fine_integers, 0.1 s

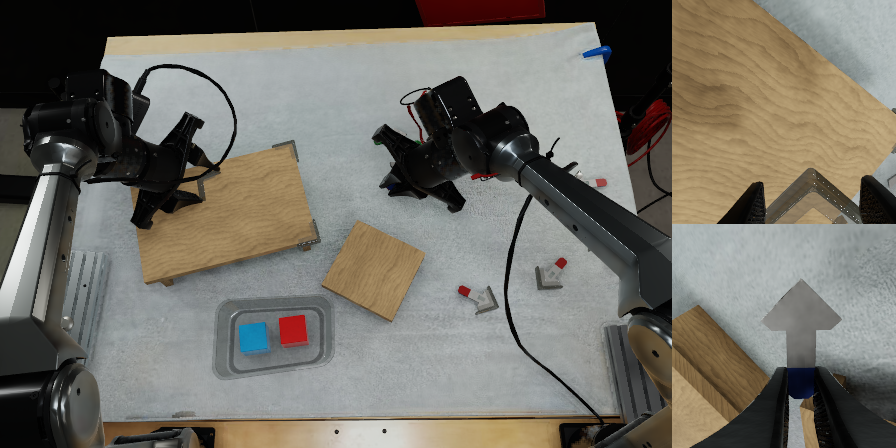R 364 -20 89, 8 51 -86, -51 -72 -48, 12. L 352 245 137, 21 -42 -88, 76 -50 42, 44. Camera 18 48 837, 36 2 -93, -1 -100 -2
36426,-1976,8945,-25012,7141,902,1172,35240,24488,13710,23649,11959,-67,4387

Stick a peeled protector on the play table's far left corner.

37000,-2557,6816,-27402,6689,1314,0,35015,27489,12709,24962,13349,-149,0
